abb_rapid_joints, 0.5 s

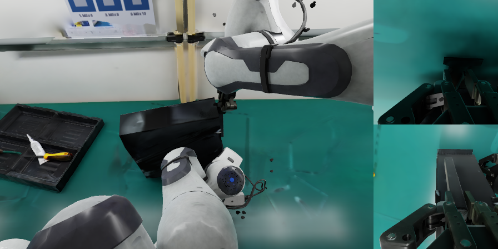R joints 40 -5 -17 -123 1 127 -75, 511 -105 298, 13 9 -99, -98 -11 -15, 19. L joints 81 -45 -132 -130 -3 175 -69, 446 -74 18, 54 7 -84, -12 99 0, 24. Camera 9 -13 795, 66 3 -75, 0 -100 -3
T_ROB_R: MoveAbsJ [40.4,-5.4,-17.2,-123.3,0.9,127.0,-74.9], vmax, fine, tool0;
T_ROB_R: g_MoveTo 19.4;
T_ROB_L: MoveAbsJ [80.6,-44.9,-132.3,-129.8,-3.4,174.5,-69.4], vmax, fine, tool0;
T_ROB_L: g_MoveTo 24.2;

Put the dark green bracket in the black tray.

T_ROB_R: g_MoveTo 0.0;
T_ROB_L: MoveAbsJ [62.6,-38.9,-125.4,-140.9,-5.7,172.2,-73.2], vmax, fine, tool0;
T_ROB_L: g_MoveTo 0.0;
